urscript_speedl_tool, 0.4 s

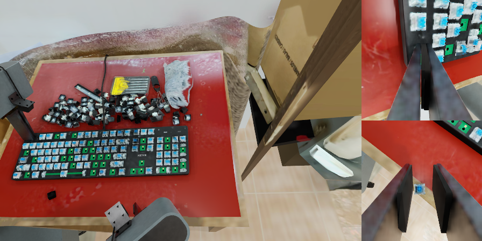R -134 455 42, -30 87 40, 79 -1 62, 20. L -448 474 242, 0 90 -43, 0 -43 -90, 0. Camera 505, -7 87 49, 100 8 0

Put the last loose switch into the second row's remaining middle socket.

speedl(in_tool([-0.019, 0.001, 0.018, 0.02, 0.00, -0.03]), a=5) # right
rq_move(196) # right
speedl(in_tool([0.000, 0.000, 0.000, 0.00, 0.00, 0.00]), a=5) # left
rq_move(255) # left
